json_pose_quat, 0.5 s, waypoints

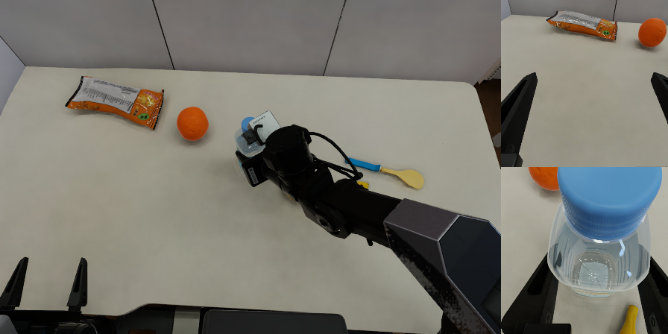R 369 21 98, 68 51 -53, 61 -79 1, 58. L 119 336 121, 100 4 1, 4 -100 7, 98. Camera 56 10 665, 43 2 -90, 5 -100 0
{"right": {"position": [0.369, 0.021, 0.098], "rotation": [0.152, -0.828, -0.283, -0.459], "gripper": 0.058}, "left": {"position": [0.119, 0.336, 0.121], "rotation": [0.011, 0.704, 0.040, 0.709], "gripper": 0.098}}

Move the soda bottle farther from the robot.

{"right": {"position": [0.406, 0.034, 0.118], "rotation": [0.165, -0.812, -0.279, -0.485], "gripper": 0.017}}
